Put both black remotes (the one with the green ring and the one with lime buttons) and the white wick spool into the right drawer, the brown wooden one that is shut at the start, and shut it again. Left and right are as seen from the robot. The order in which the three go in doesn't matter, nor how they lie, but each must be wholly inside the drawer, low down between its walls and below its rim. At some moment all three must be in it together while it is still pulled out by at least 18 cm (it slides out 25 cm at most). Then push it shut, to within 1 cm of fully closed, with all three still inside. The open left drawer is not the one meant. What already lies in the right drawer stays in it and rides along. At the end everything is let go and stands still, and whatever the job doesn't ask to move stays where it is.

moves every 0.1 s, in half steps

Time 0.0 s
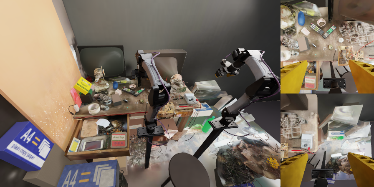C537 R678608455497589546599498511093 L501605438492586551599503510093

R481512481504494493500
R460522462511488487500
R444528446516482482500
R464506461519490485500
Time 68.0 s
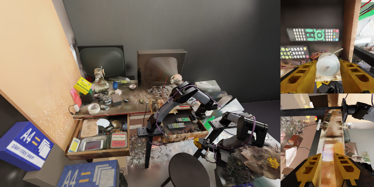C537 R607701359415516550486401507024 L618684395501599514600498509047

L488584519510496508490
L486576518510496508490
L482580517510496509490
L475580517508496513490
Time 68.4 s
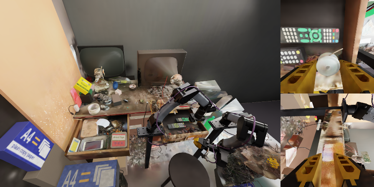C537 R607701359415516550486401507024 L619690395503599514600496509047

L474570517508496513490
L475564517509496511490
L472562516509496511490
L472564516510496514490
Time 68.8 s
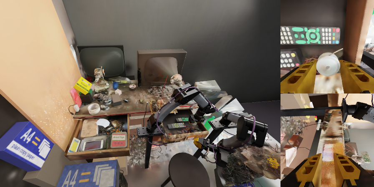C537 R607701359415516550486401507024 L620693395504599514599495509047

L470566515510496516490
L470566515508494515490
L470560515508496513490
L470552515508496513490
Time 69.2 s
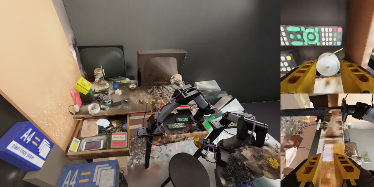C537 R607701359415516550486401507024 L620696395503599514600495509047

L468548515508496513490
L468548515508496513490
L466548514508496515490
L466546514508496515490
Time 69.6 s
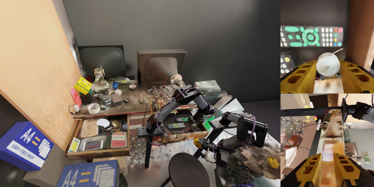C537 R607701359415516550486401507024 L619698396502599515600497509047

L471540512506496513490
L482522509506496508490
L494506506504496501490
L501498504
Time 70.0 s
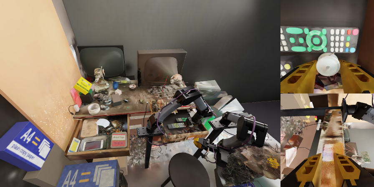C537 R607701359415516550486401507024 L616702397497598518600501510047

hold
hold
hold
hold
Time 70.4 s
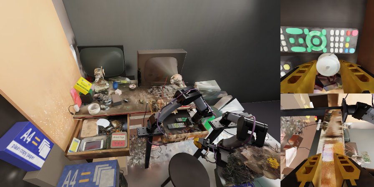C537 R607701359415516550486401507024 L616702397497598518599501511047

L500498500500500500514
L500498500500500500513
L500498500500500500510
hold
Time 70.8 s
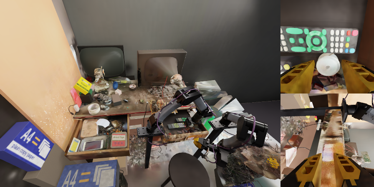C537 R607701359415516550486401507024 L616702397497598518599501511059

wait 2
L500468500
L500440500
L500396500
L504354499
L512326502
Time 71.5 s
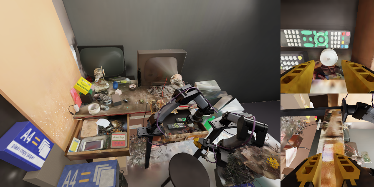C537 R607701359415516550486401507024 L616692397497598518599501511059

L506320502
L485332499
L468342496498500508500
L433356499499500510505
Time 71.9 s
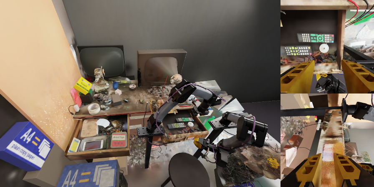C537 R607701359415516550486401507024 L619669397501598519599497511060

L407366501497502510505
L389392506498502508508
L384420509498502508506
L384450507497504510500
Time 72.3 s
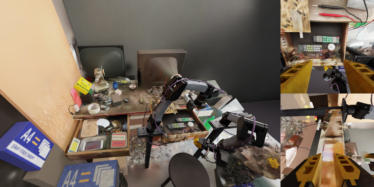C537 R607701359415516550486401507024 L605653399500598519599497514069

L393462505497506510507
L399460505498508506507
L401456506499508504500
L402454504499508502506
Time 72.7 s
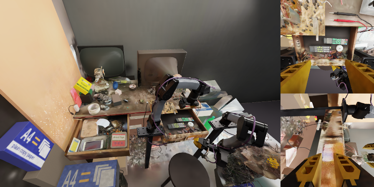C537 R607701359415516550486401507024 L591649401498598519599499514077

L402456504499508504506
L400460503499510504500
L400462503496510505506
L398462503496510505506
